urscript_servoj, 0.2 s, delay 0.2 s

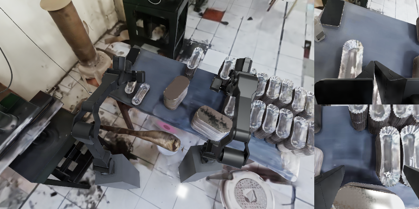R joints -22 69 75 -69 4 10, 246 -375 238, 39 -24 -89, -54 -84 -1, 85. L joints -18 101 79 -22 9 -6, 461 85 177, 63 -36 -69, -33 -93 18, 1. Camera -153 -2 915, 48 -3 -87, -10 -99 -2
servoj([-0.3919, 1.2089, 1.3099, -1.2066, 0.0762, 0.1679]) # right
rq_move(4) # right
servoj([-0.3138, 1.7706, 1.3818, -0.3793, 0.1520, -0.1134]) # left
rq_move(253) # left

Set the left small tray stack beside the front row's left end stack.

rq_move(0) # right
servoj([-0.2825, 1.7629, 1.3396, -0.3510, 0.1746, -0.0896]) # left
rq_move(230) # left
